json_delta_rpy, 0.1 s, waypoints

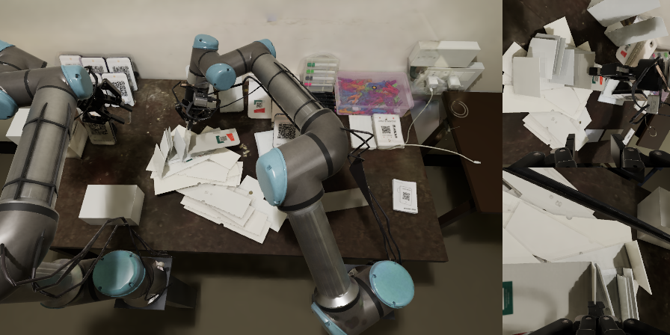R 523 251 148, -37 29 -88, -16 92 37, 2. L 421 391 347, 2 -69 -72, 51 -61 60, 42. Camera -107 -8 1055, 46 3 -89, 4 -100 -1

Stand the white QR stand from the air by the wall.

{"right": {"position": {"x": -2.3, "y": -25.3, "z": 21.1}, "rotation": {"roll": -7.5, "pitch": 8.4, "yaw": -22.0}, "grip": 0.00}, "left": {"position": {"x": -0.3, "y": -0.1, "z": -1.0}, "rotation": {"roll": 0.1, "pitch": 0.5, "yaw": 0.4}}}
